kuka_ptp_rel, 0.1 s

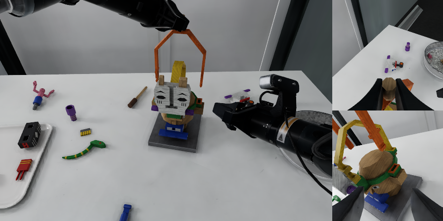R joints 7 94 -30 -37 -49 48, 377 -155 150, 80 53 -29, 37 -81 -46, 50. L joints -26 114 -114 -42 43 51, 470 -49 309, 48 -73 -49, -84 -54 -3, 13. Camera -2 -21 470, 76 1 -65, 0 -100 -1

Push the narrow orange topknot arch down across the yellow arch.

R: GRIP(49.8)
L: PTP_REL {A1 0.02, A2 -0.20, A3 0.99, A4 -0.72, A5 -0.61, A6 0.92}
L: GRIP(0.0)
